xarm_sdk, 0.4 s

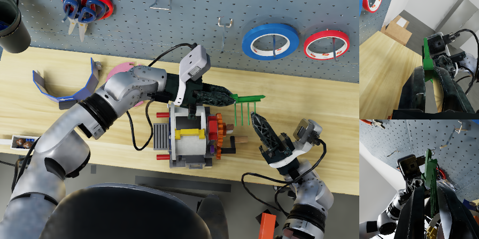R 272 -146 202, 62 68 37, 51 1 -86, 13. L 298 -89 222, 1 -98 -20, -84 -11 53, 9. Camera 105 -19 811, 23 3 -97, 14 -99 0
right.set_servo_cartesian([271.9, -145.6, 202.0, -66.5, -19.9, -50.8])
right.set_gripper_position(139)
left.set_servo_cartesian([298.0, -89.2, 222.2, 110.5, -55.5, -16.8])
left.set_gripper_position(95)

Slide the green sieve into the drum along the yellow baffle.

right.set_servo_cartesian([264.9, -153.3, 196.5, -67.2, -19.8, -50.7])
right.set_gripper_position(153)
left.set_servo_cartesian([298.0, -89.1, 222.2, 110.6, -55.5, -16.8])
left.set_gripper_position(0)
